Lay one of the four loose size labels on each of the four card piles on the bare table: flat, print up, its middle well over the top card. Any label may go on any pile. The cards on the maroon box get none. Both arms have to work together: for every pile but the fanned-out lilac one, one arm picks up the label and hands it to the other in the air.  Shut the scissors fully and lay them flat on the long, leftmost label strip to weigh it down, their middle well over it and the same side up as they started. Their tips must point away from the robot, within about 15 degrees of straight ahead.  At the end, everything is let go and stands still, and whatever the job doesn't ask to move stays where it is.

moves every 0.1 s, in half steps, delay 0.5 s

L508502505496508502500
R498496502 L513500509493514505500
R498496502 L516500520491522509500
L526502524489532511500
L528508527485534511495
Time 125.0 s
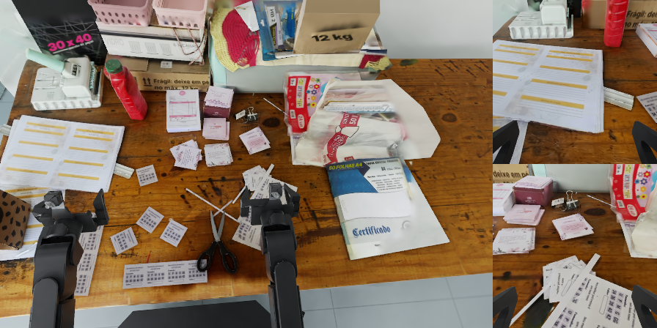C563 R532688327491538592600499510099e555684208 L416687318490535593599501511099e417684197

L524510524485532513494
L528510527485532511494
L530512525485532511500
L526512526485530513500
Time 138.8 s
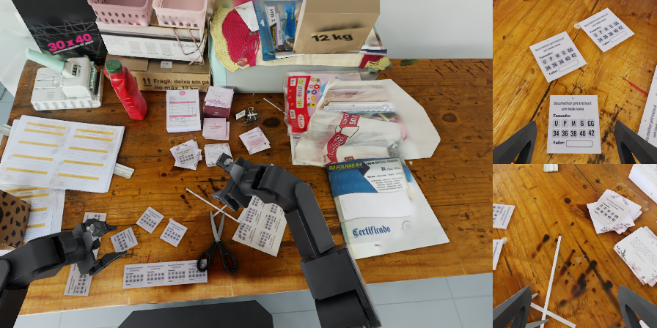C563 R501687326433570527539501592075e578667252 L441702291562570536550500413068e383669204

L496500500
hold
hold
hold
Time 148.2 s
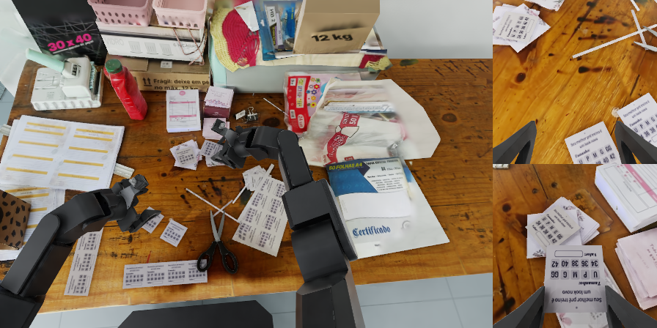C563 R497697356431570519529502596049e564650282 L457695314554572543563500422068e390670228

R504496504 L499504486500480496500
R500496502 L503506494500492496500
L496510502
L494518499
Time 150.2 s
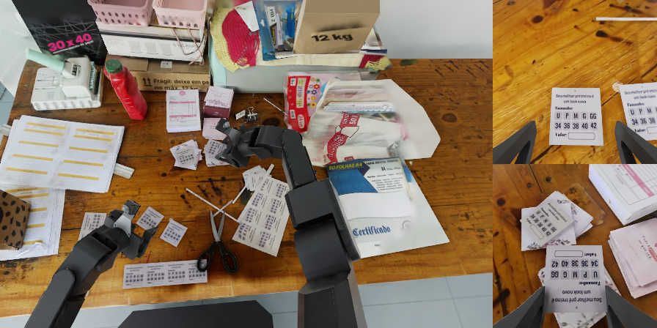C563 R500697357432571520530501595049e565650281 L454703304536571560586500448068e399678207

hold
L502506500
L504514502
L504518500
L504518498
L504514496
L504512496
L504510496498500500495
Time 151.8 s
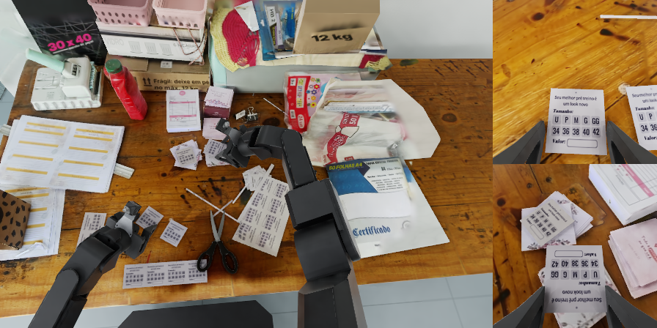C563 R500697357432571520530501595049e565650281 L455705305537569562586500449049e400679207

L502454500
R502516502 L511446513502514498490
R506532505 L520446526506526497490
R508538501 L514452541510532501490
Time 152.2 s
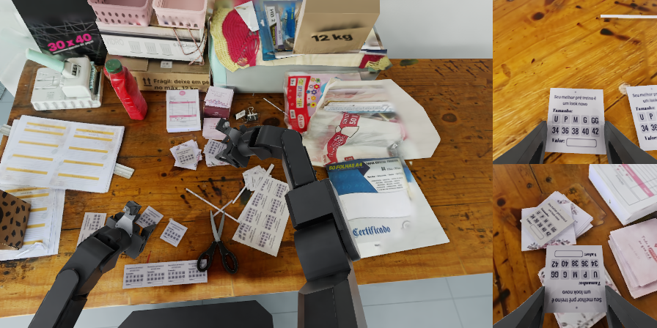C563 R500697357432571520530501595049e565650281 L455705305537570562586500449049e400679207

R506532501 L508466541508536503490
R500516500498500498516 L511486537502538504490
R496510500498500500516 L511488539500536504490
R496506500498500500512 L510486543502536504490
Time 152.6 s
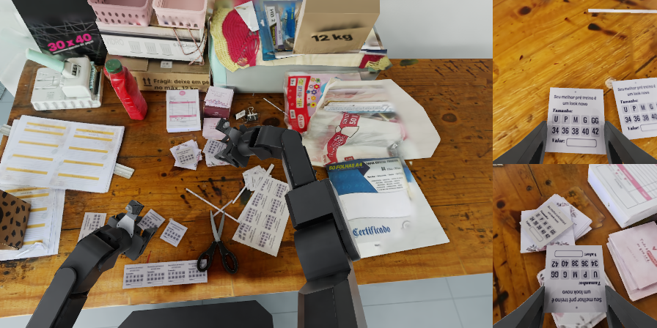C563 R500698357431569522529499596049e565650282 L458700305542572556582497442049e398678212

R496508500 L510486541502536504490
R504484496 L509488539500536504490
R511460491 L506488541500536504490
R491446471502492504500 L506490541500534504490
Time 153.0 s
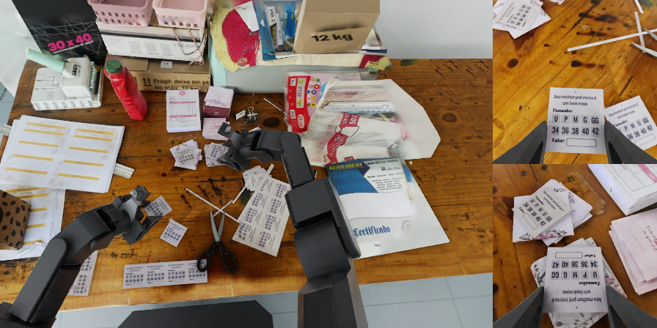C563 R501701357431570521530500596063e565649282 L463695313557570542560499420049e393672228

R480452452506482503500 L506490541500530502490
R478484452502484502500 L505492529500520502490
R472492451500484502506 L514490523500518500490
R467486445500482502506 L520486518500524498490
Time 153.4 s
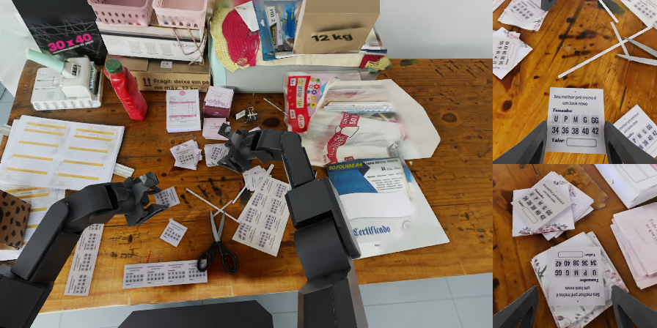C563 R502698357433572520530502595063e565650281 L467693318566570527539499408049e392666242

R457486438502478502500 L520486528500524500490
R454492432502478502500 L513482529500518500490
R450490431500476502500 L510488523500514502490
R450488431500476502500 L507494515500514502490
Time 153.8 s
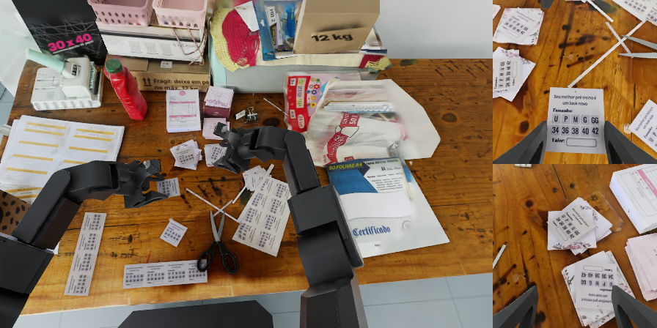C563 R498691348431571513518500598067e567653278 L468692323569571514520500402049e393657256

R467494459500486500500 L505494510502508502490
R463502469500490502500 L503492508
R456506470500492502500 L502494502
R447508465500490504500 L502494502
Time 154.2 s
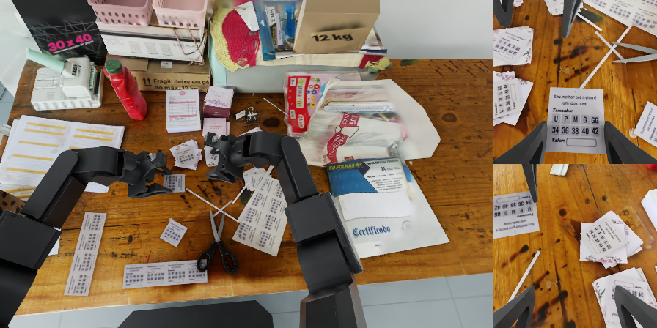C563 R492689338430571504506500600068e567655276 L470690327571570506509499400049e395653263

R451506468500490504500 L504494502
R464508481498494502500e484504503 L502494502
R469508487e486502505 L502494502
R471510489 L502494502
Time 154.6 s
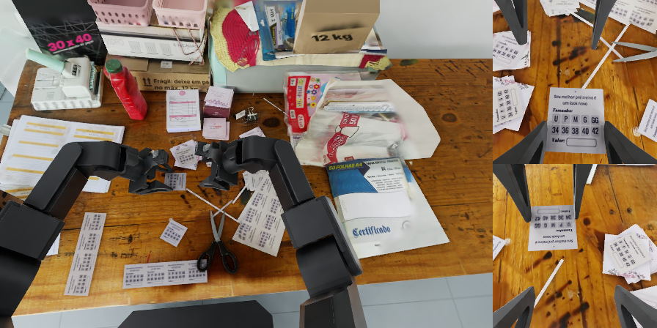C563 R488688333430572501500499600068e566656275 L471690328570571503506499400049e397651266

R471508491 L502494502
R467506491 Le493488505
R469510491 Le492488505
R473510492 L494498499
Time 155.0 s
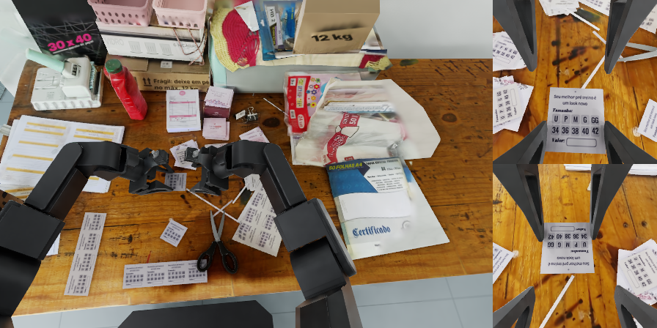C563 R483689329430571498497500600068e564658275 L471690328570571503505499400049e397651266

R481510492 L490498501
R487508493 L492498501
R489508493
R488506495
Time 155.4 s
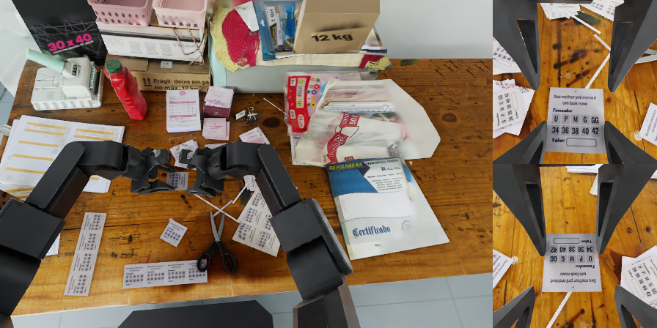C563 R479690329429571498496499600068e562658275 L472690328570571503505500400049e397650267

R488506495 L502496498
R490504495
R492502495
R496502498
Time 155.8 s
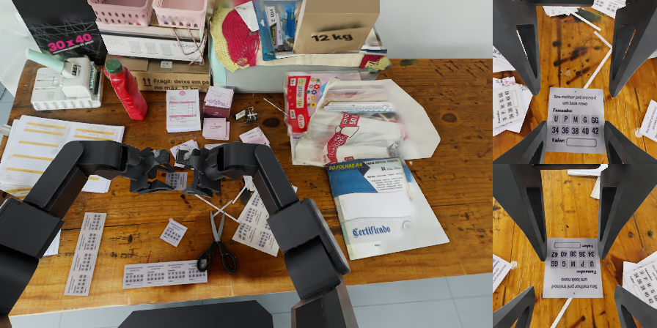C563 R478690329429571498496499600068e561658275 L471690328570571504505500400049e396650267

hold
hold
hold
hold
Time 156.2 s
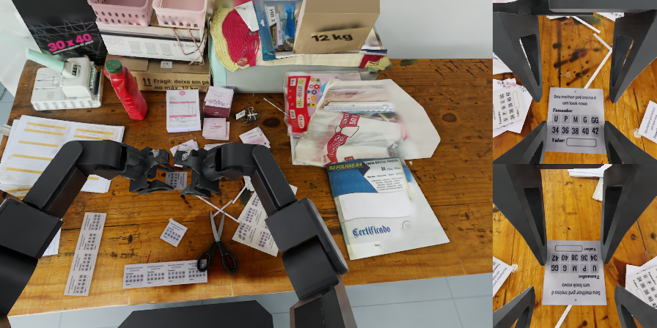C563 R477690329429570497496500600068e560658276 L471689328570571504505500400049e396649267

R494502497
R490502499
R492502499500500500473
R496502500500500500473
R502500500500500500485
R502500500500500500493
R502500500500500500493
R502500502500500500493
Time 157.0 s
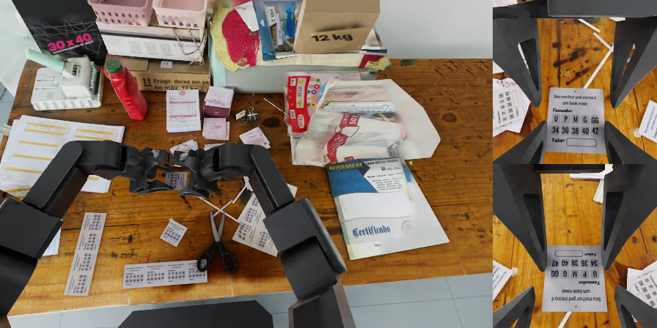C563 R475691328429570497495500600057e559659276 L471689328570571503505500400049e396649267

L500500500500500500521
L500500502500500500521
L500500502500500500516
hold
hold
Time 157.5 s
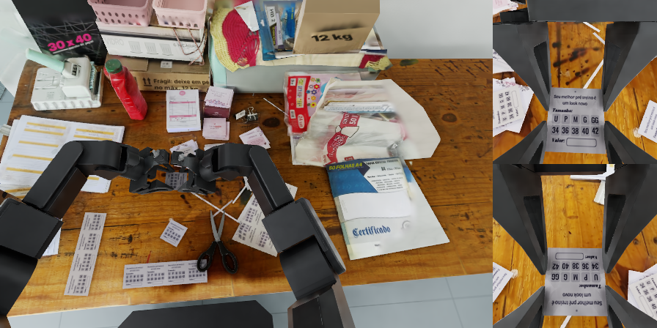C563 R475691328429570497495500600049e559659276 L471689328570571503505500400049e396649267

hold
hold
R521500508500504500490 L481500492500496500500
R541502514500510500490 L461500485500494500500
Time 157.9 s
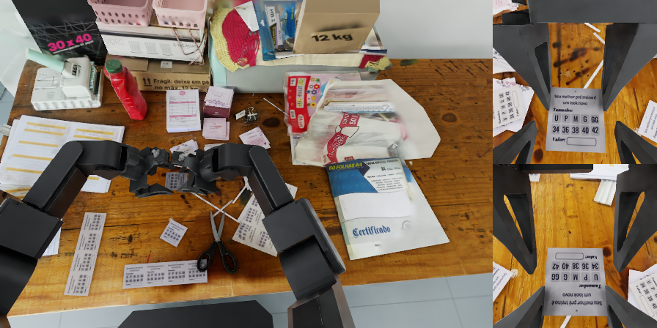C563 R476691328429570497496500600049e559659276 L471689328570571504505500400068e395649267

R544500530500522500490 L464504473500480500500
R545504540500536498490 L483514462498466500500
R533502539502536498490 L511510443501470494500
R519496534504532500490 L521502442503470494500
R519494540504534502490 L515498449504468496500
R515492539504534502490 L513500449504468496500
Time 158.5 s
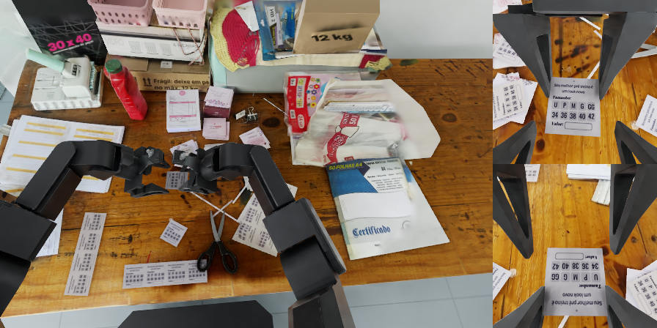C563 R479692333429570504507501600049e560660274 L465690328568573512518500402068e392653260

R511494535502534502490 L511502447502468498500
R501490534502532504490 L515502447502468498500
R499490534504532504490 L521498450505468494500
R503492536502534504490 L529496450503468492500
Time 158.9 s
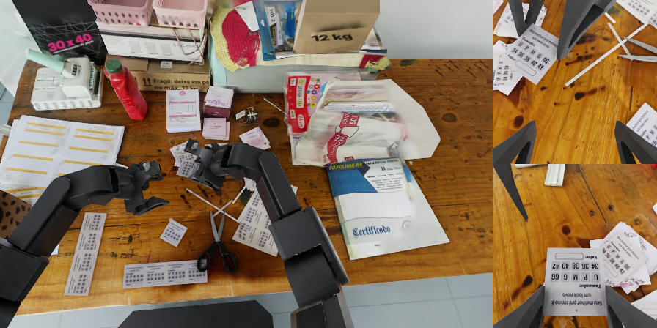C563 R485693341433572520529501596049e561663270 L467692320565572526539499408068e389661247

R503492534502534504490 L529496448501466494500
R503492534502532504490 L525496450503466494500
R503492534502532504490 L525496450503466492500
R507494537502534502490 L522500452501466492500
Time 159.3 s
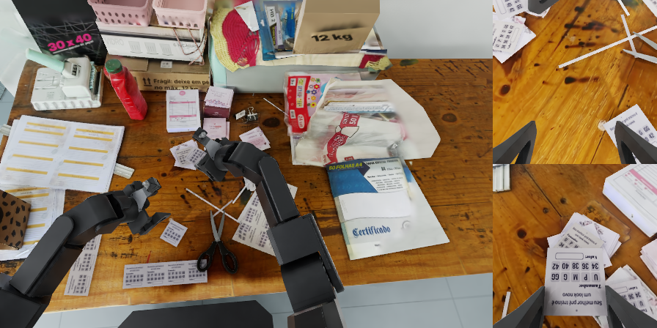C563 R488694350442572537553500585049e559666268 L466695312554573543561501421068e392670231

R505498537502534504490 L522502458501468494500
R505500537500534504490 L517506465501468494500
R509504535498534502490 L516520473499482494500
R507504533500528502490 L516532477499496494500
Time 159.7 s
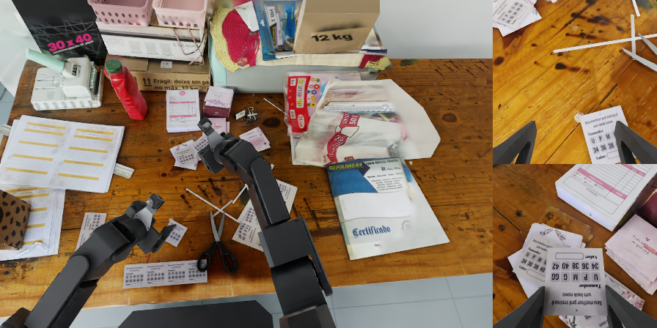C563 R491694358453572551573499568049e553668266 L468697303541572556579502439068e400678217

R502500526500520504490 L505532486
R504494526500518502490 L499530488
R505490529502518502490 L499522490494498503500
R502492524500516502490 L499514494
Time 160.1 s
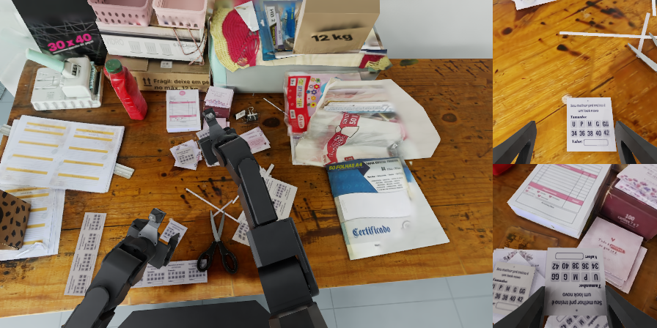C563 R494696365467572562588499548049e547669267 L470699297530571563590501456068e409682207

R500496518500514502490 L501510494
R499494516500510502490 L503510494
R501496516500510502490 L503510494
R504494518500512502490 L503510494
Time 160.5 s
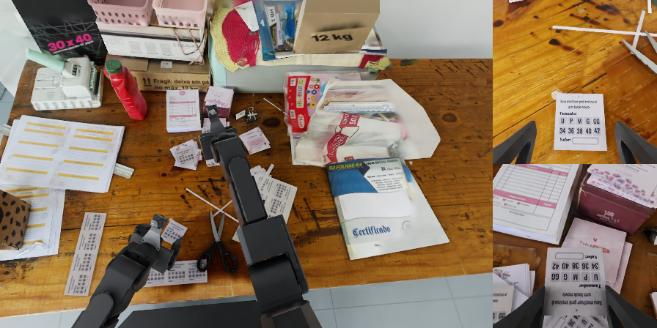C563 R495697369476571566594500535049e542669268 L471701297531570564590500456068e411683204

R502492518500512502490e496486518 L502506496
R497492512502506502490e501490514
R495492506
R506496503
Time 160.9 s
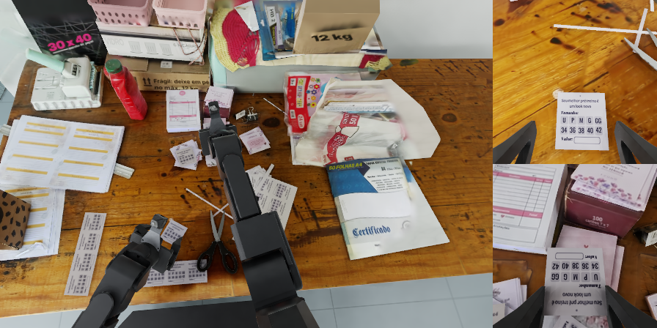C563 R496697372482572567596499527049e539668269 L471702297530570564590501457068e411683204

R504496502
R504496502
R506496503
R502496502
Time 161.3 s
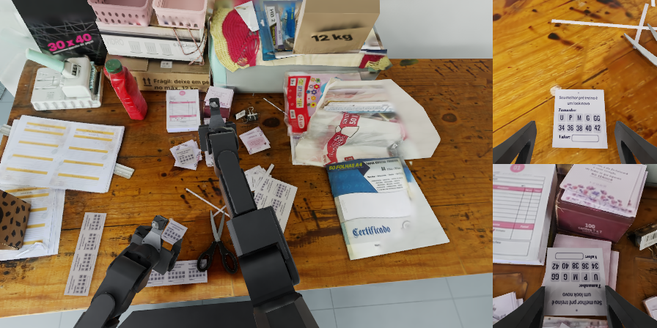C563 R496697374485571568598500522049e538667271 L471702296530571564590500457068e411683203

R502496502
R502496502
R504496502
R504496502
R504498502
R504498502
R504498502
R504498502
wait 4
L502508498500502498500
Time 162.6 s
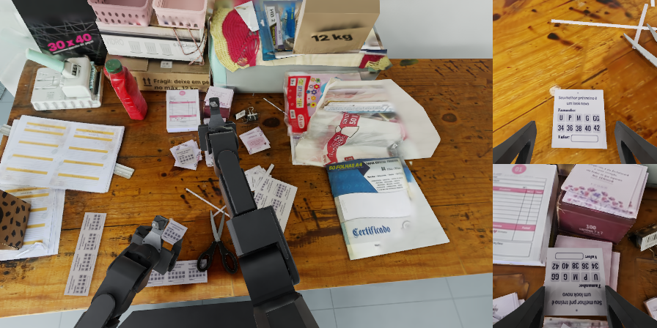C563 R496696374484571568598501522049e538667271 L471702296530571564590500457068e411683203

L504514496
R499510512 L503520494
R498518522 L500516496
R498526518 L500512498
R495528508 L500510500
